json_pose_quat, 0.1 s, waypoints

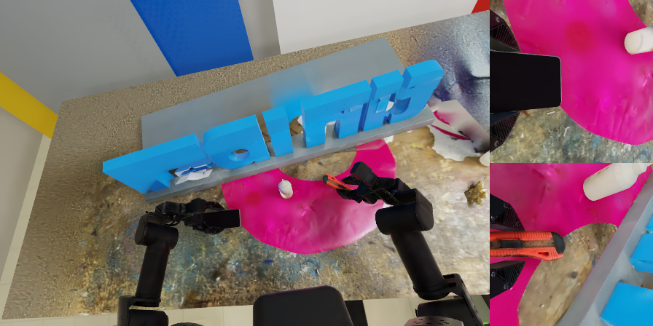R 479 -190 49, 40 50 -77, 78 -63 0, 37. L 404 290 35, -1 -57 -82, -100 0 1, 74. Camera 146 -40 1091, 42 19 -89, -5 -97 -23
{"right": {"position": [0.479, -0.190, 0.049], "rotation": [0.148, -0.848, -0.406, -0.306], "gripper": 0.037}, "left": {"position": [0.404, 0.290, 0.035], "rotation": [0.216, 0.674, -0.675, 0.209], "gripper": 0.074}}

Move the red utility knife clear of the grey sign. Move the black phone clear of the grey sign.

{"right": {"position": [0.481, -0.190, 0.053], "rotation": [0.145, -0.847, -0.407, -0.309], "gripper": 0.000}, "left": {"position": [0.406, 0.289, 0.043], "rotation": [0.213, 0.676, -0.672, 0.213], "gripper": 0.033}}
